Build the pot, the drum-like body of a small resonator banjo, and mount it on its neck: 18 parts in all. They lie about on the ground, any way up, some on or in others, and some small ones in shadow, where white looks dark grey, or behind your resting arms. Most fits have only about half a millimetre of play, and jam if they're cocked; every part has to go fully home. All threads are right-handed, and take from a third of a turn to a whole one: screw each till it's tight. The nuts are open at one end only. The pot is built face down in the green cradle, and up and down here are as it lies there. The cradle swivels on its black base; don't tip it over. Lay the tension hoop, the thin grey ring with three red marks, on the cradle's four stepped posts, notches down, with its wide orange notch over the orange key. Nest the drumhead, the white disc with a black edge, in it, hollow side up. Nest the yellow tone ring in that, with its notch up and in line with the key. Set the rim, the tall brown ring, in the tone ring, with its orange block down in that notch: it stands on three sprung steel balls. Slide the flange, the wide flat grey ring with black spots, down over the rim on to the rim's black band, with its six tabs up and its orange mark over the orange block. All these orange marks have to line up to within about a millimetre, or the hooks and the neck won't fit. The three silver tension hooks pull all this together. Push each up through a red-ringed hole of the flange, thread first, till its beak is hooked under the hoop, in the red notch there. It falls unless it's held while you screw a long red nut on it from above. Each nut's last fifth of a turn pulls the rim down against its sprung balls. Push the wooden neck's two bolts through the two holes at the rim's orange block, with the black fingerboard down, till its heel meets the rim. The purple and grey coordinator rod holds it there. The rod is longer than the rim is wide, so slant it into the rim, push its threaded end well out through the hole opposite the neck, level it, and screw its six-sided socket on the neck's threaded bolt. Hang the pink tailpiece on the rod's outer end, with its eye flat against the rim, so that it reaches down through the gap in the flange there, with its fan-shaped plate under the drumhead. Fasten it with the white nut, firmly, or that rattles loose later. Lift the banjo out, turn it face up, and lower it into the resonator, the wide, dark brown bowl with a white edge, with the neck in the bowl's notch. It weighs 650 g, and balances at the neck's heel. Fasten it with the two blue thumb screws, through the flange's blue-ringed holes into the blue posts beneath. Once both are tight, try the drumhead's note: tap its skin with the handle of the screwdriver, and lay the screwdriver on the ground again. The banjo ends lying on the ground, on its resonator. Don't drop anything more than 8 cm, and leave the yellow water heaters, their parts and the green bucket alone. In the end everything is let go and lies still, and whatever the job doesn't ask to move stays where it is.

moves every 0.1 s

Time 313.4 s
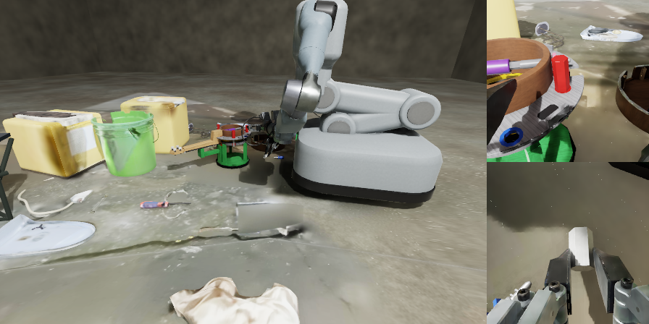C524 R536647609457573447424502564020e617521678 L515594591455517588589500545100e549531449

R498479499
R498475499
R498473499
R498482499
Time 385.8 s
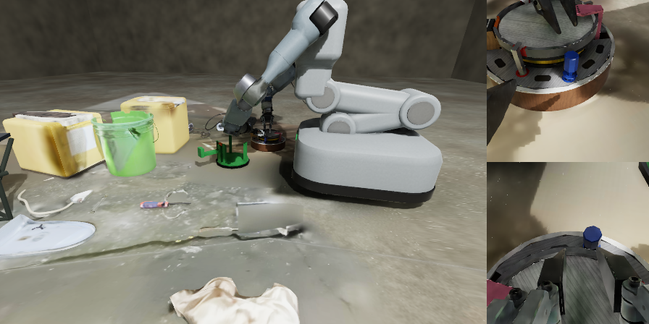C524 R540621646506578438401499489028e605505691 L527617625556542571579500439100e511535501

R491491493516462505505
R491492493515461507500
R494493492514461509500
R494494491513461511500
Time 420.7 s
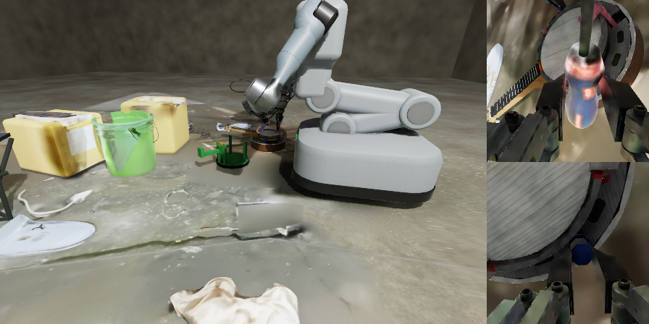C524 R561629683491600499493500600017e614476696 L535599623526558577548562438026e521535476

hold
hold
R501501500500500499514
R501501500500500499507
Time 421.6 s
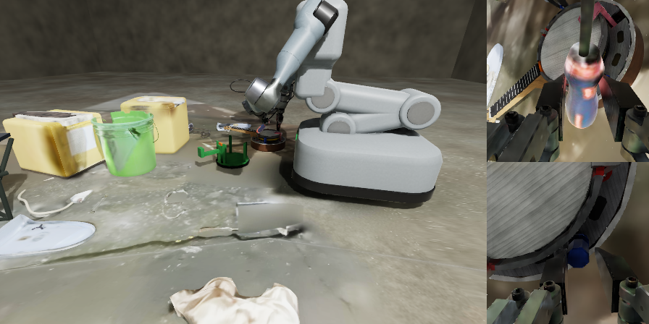C524 R561628683491600499492500600024e613476696 L535599623526558577548562438026e521535476

R500485500500494501500
R502489499500481499505
R504496497500469499505
R502498499500464500505
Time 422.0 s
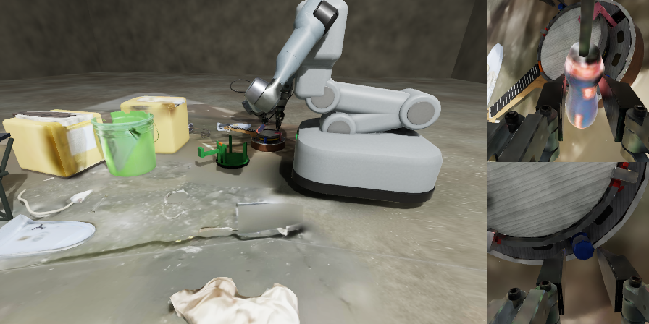C524 R561625683491600497460500592028e609470698 L535599623526558577548562438026e521535476

R501498501500461500500
R501499501500461499500
R499499502500461500500
R497500501499461500500
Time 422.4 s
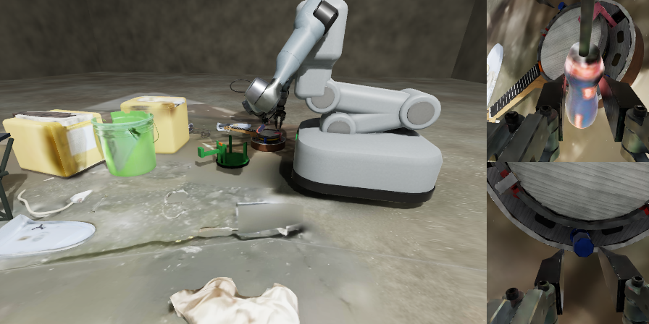C524 R562625683496600493415500553030e610471697 L535599623526558577548562438026e521535476

R498500501499461500500
R496499500500462501500
R497499500500461501500
R498500498499460500500
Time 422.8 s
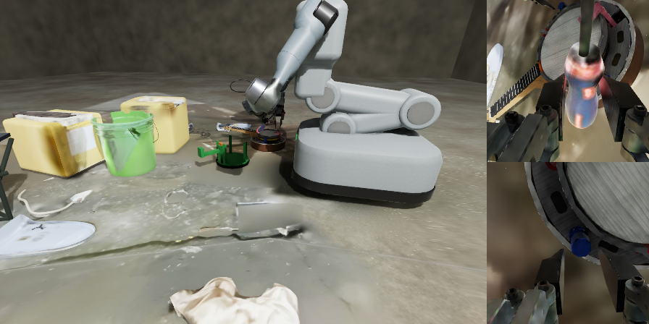C524 R561624684501600492400500497030e612475697 L535599623526558577548562438026e521535476

R499500499499461500500
R498500499500461500500
R499500499500461500500
R499500496499461500500
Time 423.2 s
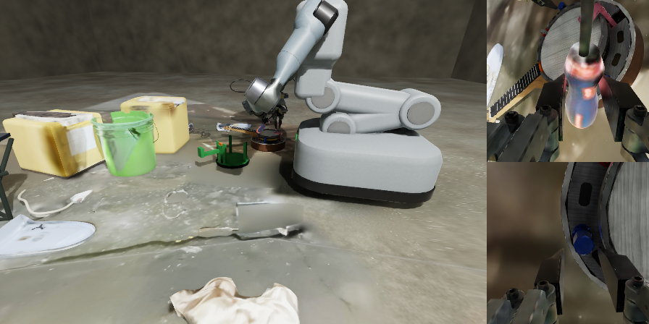C524 R561625685505600494415501448030e614479696 L535599623526558577548562438026e521535476

R498500496499460500500
R499500495499460500500
R499500494498461500500
R500499494498461500500
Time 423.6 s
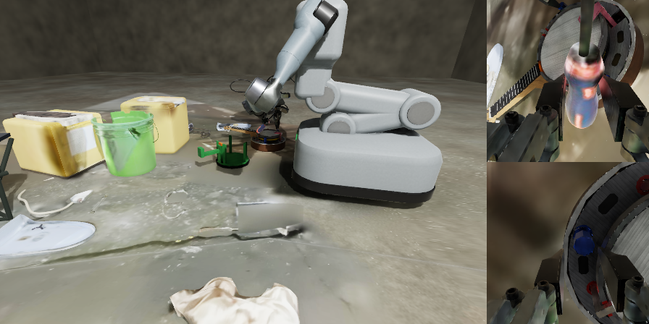C524 R561625685508600498465501406030e614482696 L535599623526558577548562438026e521535476

R500499495499462500500
R502500495499469499500
R502500495499475499500
R501499497499487499500
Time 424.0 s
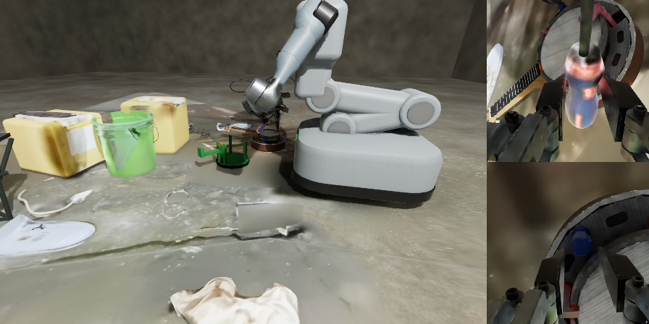C524 R560625684508600501506501400030e613482696 L535599623526558577548562438026e521535476

R502499497500496499500
hold
R502500498
hold
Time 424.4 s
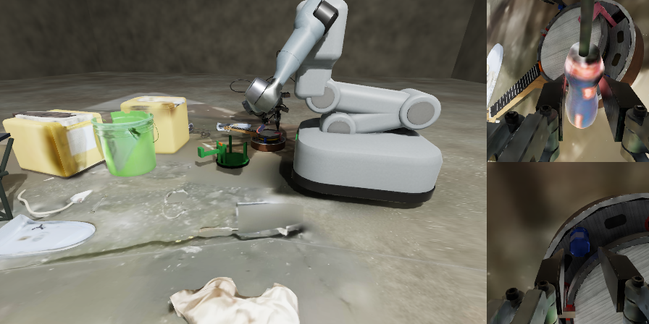C524 R561625683509600502508501400030e612482696 L535599623526558577548562438026e521535476

hold
R501503499499503500495
R502506500499506500495
R501506501500505500500
R500506501
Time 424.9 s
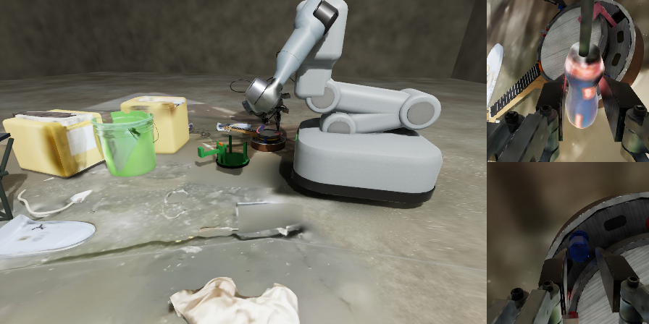C524 R561626683509600501503500400026e612483696 L535599623526558577548562438026e521535476

R499507500
R500507501
R500505500e495501501
R501503499500501500494e494498502
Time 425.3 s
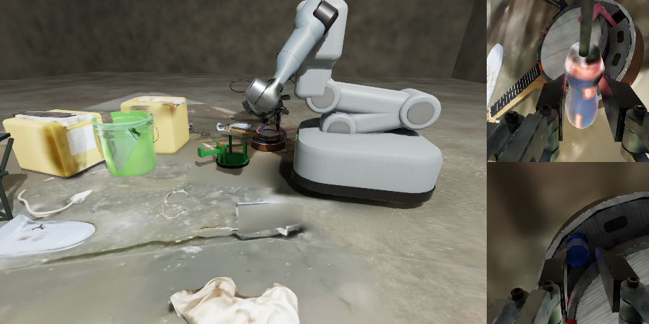C524 R561629683509600500502500400025e612485696 L535599623526558577548562438026e521535476

R500501501500501500494
R500500501500500500489
R500500501500500500489
R500500501500500500490
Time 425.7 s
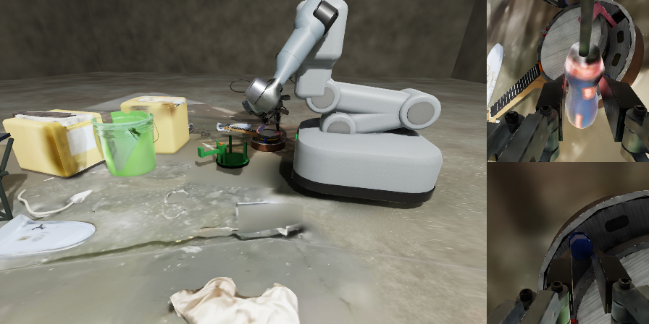C524 R561629683509600501502500400018e611485696 L535599623526558577548562438026e521535476

R500500501500500500491
R500500500500500500494
R500500500500500500494
R500500500500500500504
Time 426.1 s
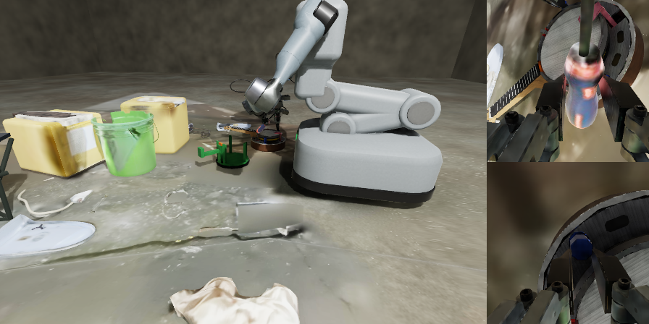C524 R561629683509600501502500400017e611485696 L535599623526558577548562438026e521535476

hold
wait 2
R500500501500500500514
R500500501500500500506
hold
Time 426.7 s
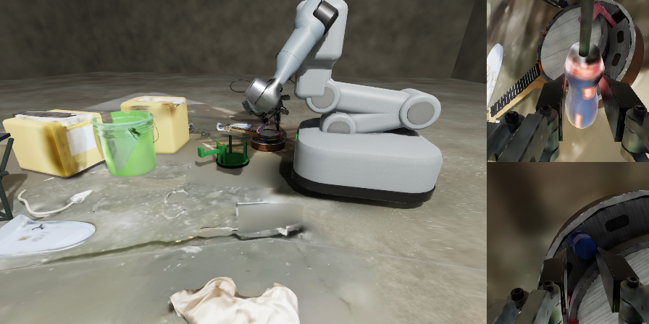C524 R561629683509600501502501400025e611485696 L535599623526558577548562438026e521535476

hold
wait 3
R502500500
R504500500
R504500499500500500494
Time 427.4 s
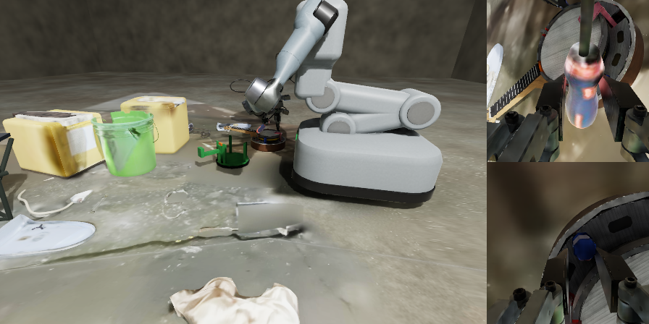C524 R561629684509600501502501400023e611484696 L535599623526558577548562438026e521535476

R503500498499500500494
R501500498499500500489
R501500499500500500490
R501500500500500500491
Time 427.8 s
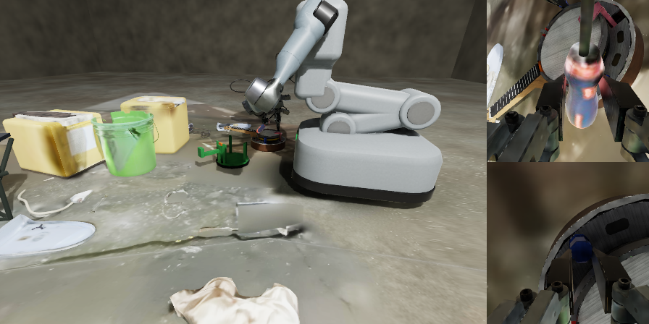C524 R562629683509600500502500400017e611484696 L535599623526558577548562438026e521535476

R501500500500500500494
R500500500500500500494
R501501500500500500504
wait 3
R500501499500509499500
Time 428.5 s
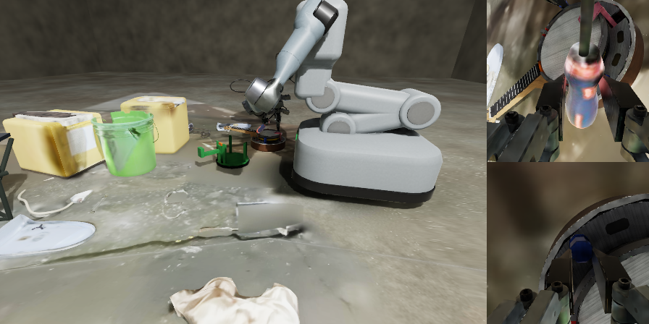C524 R562629683508600500502500400017e611484696 L535599623526558577548562438026e521535476

R499501499500518499500
R498501500500523500500
R498501500500524500500
R498501500500524500500
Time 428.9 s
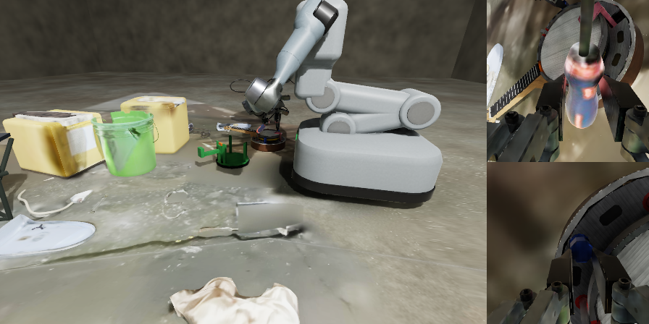C524 R562629683509600497472500404017e612485696 L535599623526558577548562438026e521535476

R497501501501525501500
R497501501501525501500
R497501502500525500500
R498501502500525500500
